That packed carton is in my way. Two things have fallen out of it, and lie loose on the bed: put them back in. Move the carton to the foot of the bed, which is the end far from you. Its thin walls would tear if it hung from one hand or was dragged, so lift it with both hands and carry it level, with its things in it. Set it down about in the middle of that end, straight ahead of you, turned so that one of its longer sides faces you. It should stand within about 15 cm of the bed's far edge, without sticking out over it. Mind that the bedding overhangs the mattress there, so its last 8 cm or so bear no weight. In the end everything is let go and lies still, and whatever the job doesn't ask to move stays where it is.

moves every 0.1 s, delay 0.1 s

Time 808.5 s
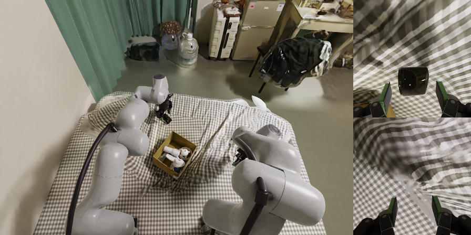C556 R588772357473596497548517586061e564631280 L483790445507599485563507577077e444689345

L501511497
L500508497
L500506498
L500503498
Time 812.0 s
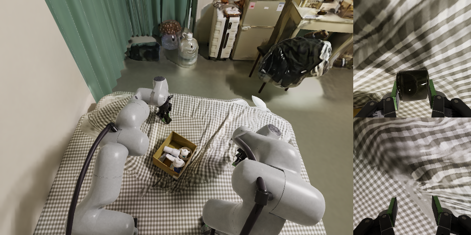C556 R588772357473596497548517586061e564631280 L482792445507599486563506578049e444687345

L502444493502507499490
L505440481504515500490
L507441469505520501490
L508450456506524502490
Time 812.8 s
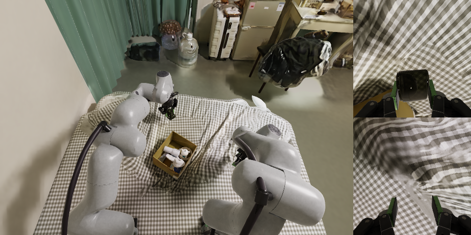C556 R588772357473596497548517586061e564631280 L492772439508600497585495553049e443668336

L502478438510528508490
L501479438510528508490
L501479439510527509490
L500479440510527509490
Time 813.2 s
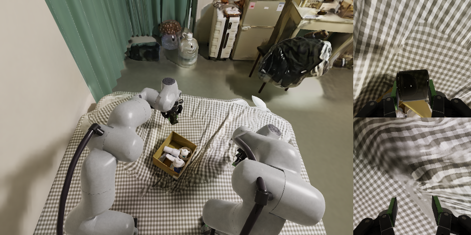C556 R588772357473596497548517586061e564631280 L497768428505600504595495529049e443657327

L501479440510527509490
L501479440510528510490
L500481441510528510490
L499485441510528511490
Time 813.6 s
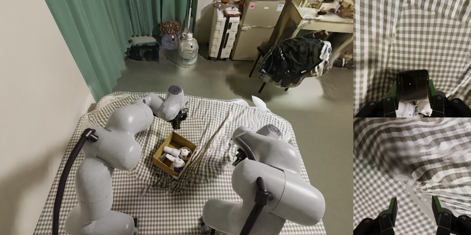C556 R588772357473596497548517586061e564631280 L502765416501599511600499504049e444649319

L499490441510527511490
L496501444510527511490
L495510447510527511490
L490520455509527512490
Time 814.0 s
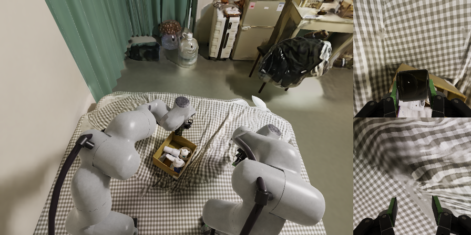C556 R588772357473596497548517586061e564631280 L506765406497598519598506482049e445644312

L487527462509527512490
L484532472508526512490
L484534479507524511490
L487527484505517508490
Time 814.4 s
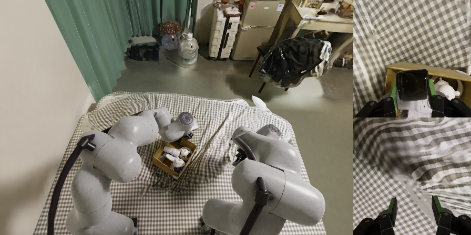C556 R588772357473596497548517586061e564631280 L505776399492596529587520456049e447644311

L489525486503510504490
L489528485501505502490
L489532484
L490533485
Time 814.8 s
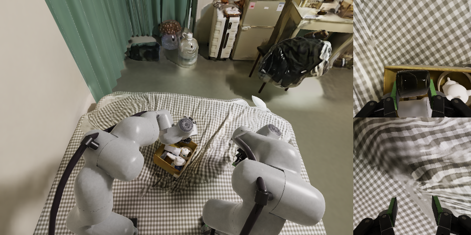C556 R588772357473596497548517586061e564631280 L504780399491594532583525450049e448646313

L492528486
L495520488
L497512491
L499507493503501499490
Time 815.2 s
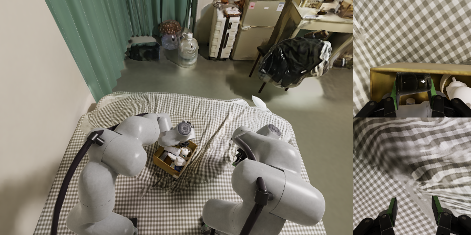C556 R588772357473596497548517586061e564631280 L501789397490595529583524449049e450649317

L499505494503501499490
L499505494503501500490
L499503494
L499501494
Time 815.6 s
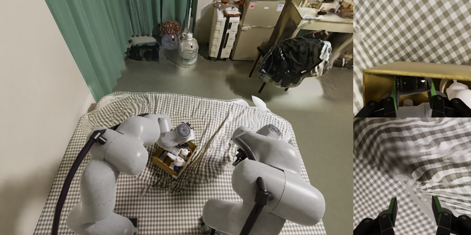C556 R588772357473596497548517586061e564631280 L501792397491595530583524450048e450650318

L499498494
L499496494
L499496494
L499496494
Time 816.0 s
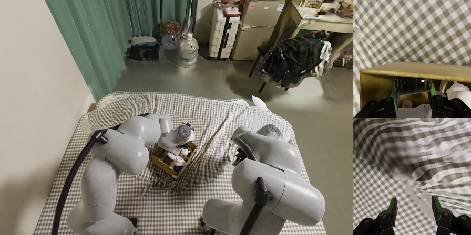C556 R588772357473596497548517586061e564631280 L502792397490595531583525450048e451650318

L499496494
L498496494
L498496494
L498496494
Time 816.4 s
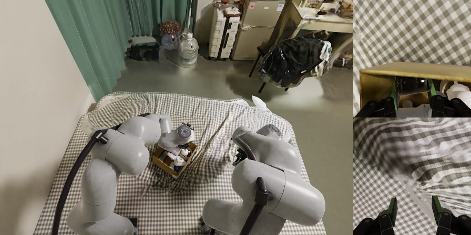C556 R588772357473596497548517586061e564631280 L502792397490594531583525450048e451650318

L498496494
L498496494
L498496494
L498496494
L498496493
L498496493
R500501500500500500476 L498496493500501499514
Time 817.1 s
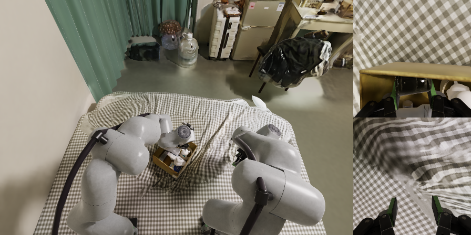C556 R588772357473596497548517586061e564631280 L502792397491594532583525449048e451650318

R500501500500500500476 L498496493500501499514
R500501500500500500478 L498496493500501499514
R500501500500500500495 L497497493500500500509
L493497494
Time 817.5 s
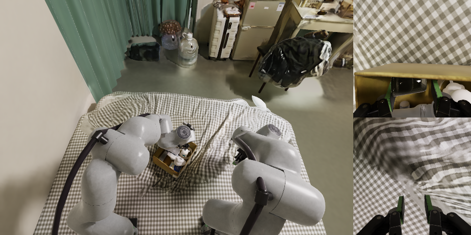C556 R588772357473596497548517586037e564631280 L503792397492595532583524449062e451650318

L494496495
L494496495
L495495496
L496495498
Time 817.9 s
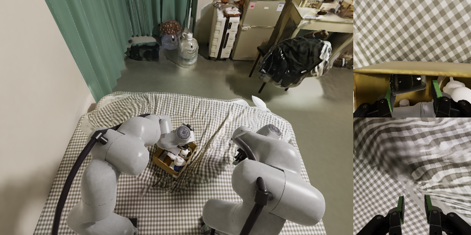C556 R588772357473596497548517586037e564631280 L502792396492595531583524449062e451650317

L497496499
L498498501
hold
L499501502
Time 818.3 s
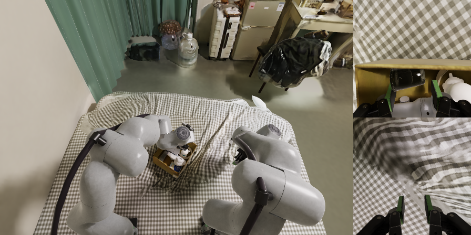C556 R588772357473596497548517586037e564631280 L502791395492594532583524449062e450649316

L500489500
L501476498
L501463492500497499500
L501454484500494498500
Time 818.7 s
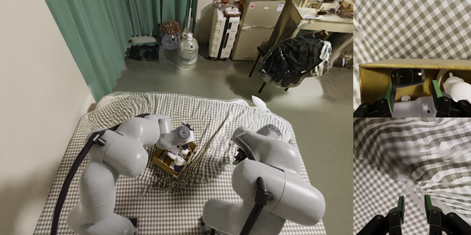C556 R588772357473596497548517586037e564631280 L501788396491594533583525450062e450647315

L501462481499495498500
L499470477498489496500
L498479475497484494500
L498486474497478491500
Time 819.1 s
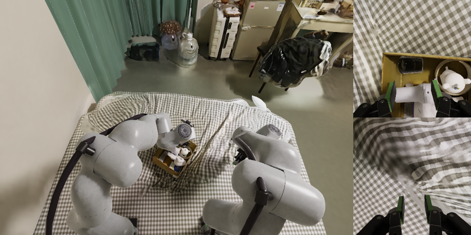C556 R588772357473596497548517586037e564631280 L501776392490594534588524460062e447641305

L498489472498476491500
L498491471498475490500
L498491470499475491500
L498492469499475491500
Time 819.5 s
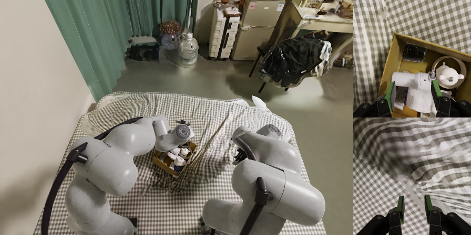C556 R588772357473596497548517586037e564631280 L499773386490594532596517480062e445638300

L498492468499474491500
R495493504 L499494467499474491500
R489485508 L498495468499474491500
R477485516 L499496470499477491500
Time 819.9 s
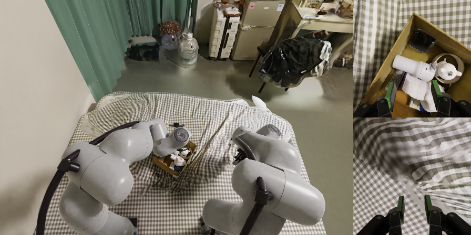C556 R588772358473596496548517586037e564631281 L496771378489595530599509510062e443635293

R466485522499500501500 L500496473499480492500
R458486524 L501496476499482493500
R453489526 L503496478500483493500
R452492526 L503497479500483493500
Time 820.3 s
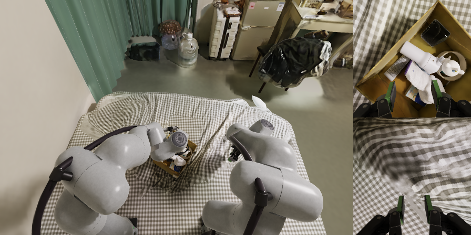C556 R578770364474596495547517586037e563631281 L493771372488595528596503529062e442633288

R452495527499501502500 L504497478500483493500
R453498528 L504497478499483492500
R454500529499501502500 L504497478500483492500
R454502530499502503500 L504496479500483492500
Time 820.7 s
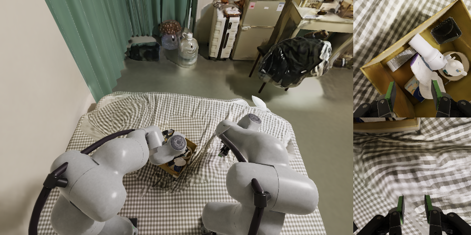C556 R565769370473596494546518587037e561631284 L491771366488595527589499546062e440632284

R455503531499502503500 L504496479500483492500
R455504532 L505496479500483492500
R454504533 L505496479500483493500
R453503533499502502500 L505496479501483493500
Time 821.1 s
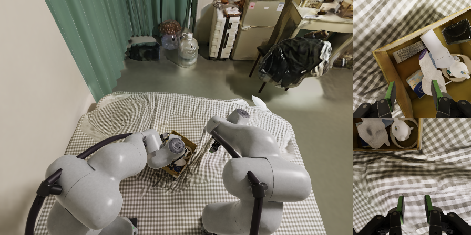C556 R552769377472596493546520586037e559632290 L489770361487596526579494561062e439631280

R453503533 L505496479501483493500
R453503533 L505496479501483493500
R452503533 L504495480500483493500
R452503533500502502500 L504495480500484493500
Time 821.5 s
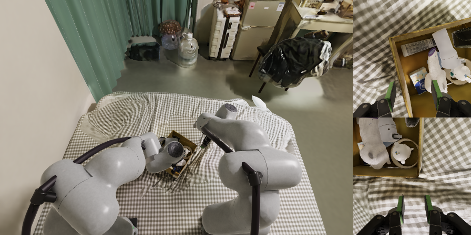C556 R539770384472596491546521586037e557634297 L488770356487596525566490574062e438630276

R454502532 L504495481501485493500
R464501526500501503500 L505495485501488494500
R469501523500501503500 L508495489500493495500
R474501520500502503500 L510495494500497496500
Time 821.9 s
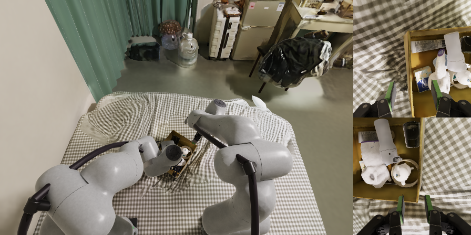C556 R529771391472596491545522587037e556636303 L486770352487596524556487582062e437630273

R475500518500502502500 L511496496500499497500
R476499516500502502500 L511497497500499497500
R478498515 L511497497499500497500
R481498513 L510497498
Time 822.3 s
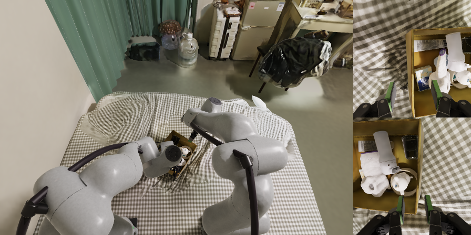C556 R524772394471595491545522586037e554638306 L487770351488596523554487583062e436630271

R483498512 L507497500
R484498511 L504498502
R485498510 L502499502
R485498510 L501500502
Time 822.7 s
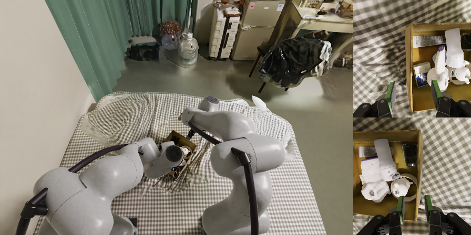C556 R521772396471595491546522586037e554638308 L489769350489597523554486583062e436630271

R488498509 L500500502
R490498508 L500500502
R492497506 L500500502
R493497506 L500500502
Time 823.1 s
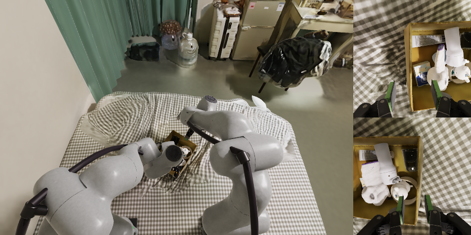C556 R519772397471595491546522586037e553639309 L489769350490597523555486582062e436630271

R494497505 L500500502
R495497504 L500500502
R497499503 L500500502
R499500502 L499501502
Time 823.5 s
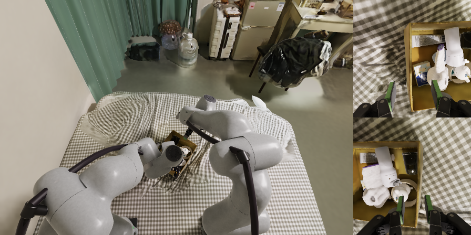C556 R517772398471595491546522586037e553639309 L489769350490597523555486582062e436630271

L499501502
L499501501
hold
hold
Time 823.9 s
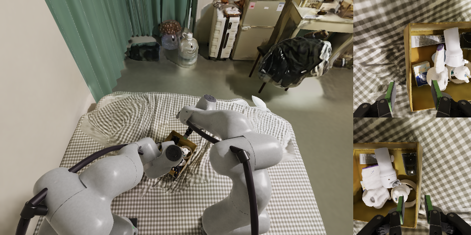C556 R518772398470595491547523586037e553639310 L489769351490597523555486583062e436630271

hold
hold
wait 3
R497509500499500501500 L498511502500500500475
R495519499 L497521503500500500475
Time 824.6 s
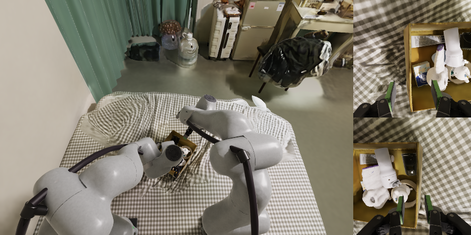C556 R517772398470595491547523585037e553639310 L489769351490597523555486583062e436630271

R495518500 L497521502500500500476
R495522500 L498527501499499500492
R495522500 L500528499
R494520501500498500500 L502527499
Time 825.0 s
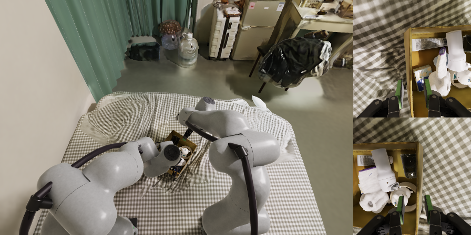C556 R516778398470595490548524585037e553641313 L486774352489597523555487582037e438630276

R495518501 L503524500
R495515501 L504521500
R496513501 L505518501
R496511501 L505516501
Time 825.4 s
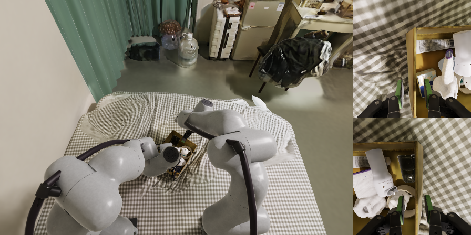C556 R515782397470595490548525584037e553643317 L486779352489597522555487583037e440631281

R496511501 L505515501
R495511501500498500500 L505515501500499498500
R496509501 L505514500
R497506501 L504511500
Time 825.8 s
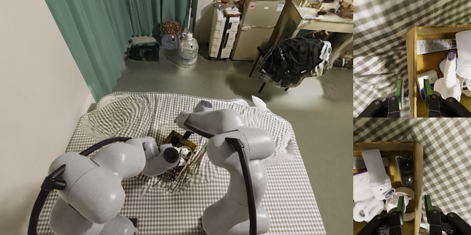C556 R514785397470595489547525584037e552644318 L486782352489597522555487582037e440632285

R498504501 L504509500
R498502501 L504507500
R498501500 L504505500
R498501500 L504505500
